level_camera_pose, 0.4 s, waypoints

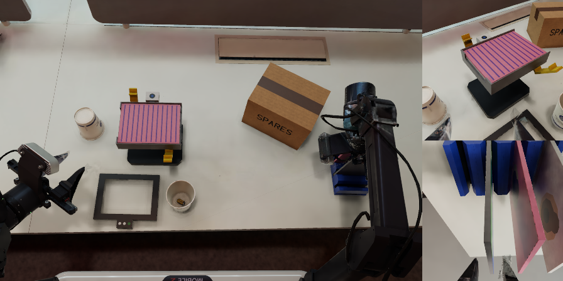R 429 780 324, 50 87 1, 3 -3 100, 20. L -246 707 264, 53 38 76, 82 0 -57, 49. Camera 957, 5 91 41, 100 -6 0
R607695331550587501503497600020 L439677316553538576582500443049

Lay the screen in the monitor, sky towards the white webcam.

R611702331550587499502500600021 L439677316553538576582500443050
